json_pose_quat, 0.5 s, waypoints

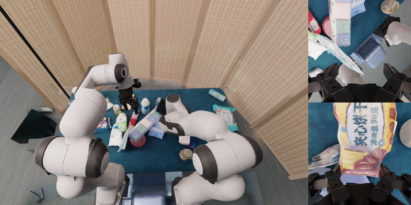R 384 -139 151, -2 -15 -99, -100 -7 3, 67. L 341 138 380, -50 -22 -84, -46 -76 47, 85. Camera -112 -15 1210, 53 3 -84, 8 -100 2
{"right": {"position": [0.384, -0.139, 0.151], "rotation": [0.061, 0.732, -0.678, 0.041], "gripper": 0.067}, "left": {"position": [0.341, 0.138, 0.380], "rotation": [0.188, 0.914, -0.293, -0.211], "gripper": 0.085}}

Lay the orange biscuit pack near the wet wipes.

{"right": {"position": [0.231, -0.036, 0.145], "rotation": [0.008, 0.744, -0.668, 0.006], "gripper": 0.050}}
